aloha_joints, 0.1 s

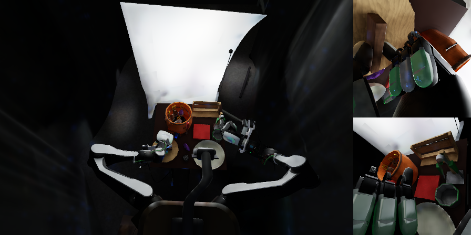R joints -58 -22 43 -33 58 -133, 423 -253 250, 76 -17 -63, -9 -98 15, 94, tips 40 132 71, 42 10 78, 22 76 6, 35 73 -11, 48 73 -25. L joints 34 -58 31 89 58 -31, 338 131 57, -12 -26 -96, 99 -11 -9, 14, tips 32 -89 70, 31 -49 73, 20 -73 13, 36 -71 1, 49 -73 -16. Camera -149 27 1256, 51 2 -86, 2 -100 -2
[0.589, -1.020, 0.535, 1.553, 1.014, -0.540, 0.14, 0.032, -0.089, 0.070, 0.031, -0.049, 0.073, 0.020, -0.073, 0.013, 0.036, -0.071, 0.001, 0.049, -0.073, -0.016, -1.018, -0.385, 0.752, -0.573, 1.006, -2.325, 1.00, 0.040, 0.132, 0.071, 0.042, 0.010, 0.078, 0.022, 0.076, 0.006, 0.035, 0.073, -0.011, 0.048, 0.073, -0.025]

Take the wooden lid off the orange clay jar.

[0.616, -1.022, 0.545, 1.586, 0.995, -0.563, 0.00, 0.032, -0.089, 0.070, 0.031, -0.049, 0.073, 0.020, -0.073, 0.013, 0.036, -0.071, 0.001, 0.049, -0.073, -0.016, -1.018, -0.385, 0.752, -0.573, 1.006, -2.325, 1.00, 0.040, 0.132, 0.071, 0.042, 0.010, 0.078, 0.022, 0.076, 0.006, 0.035, 0.073, -0.011, 0.048, 0.073, -0.025]
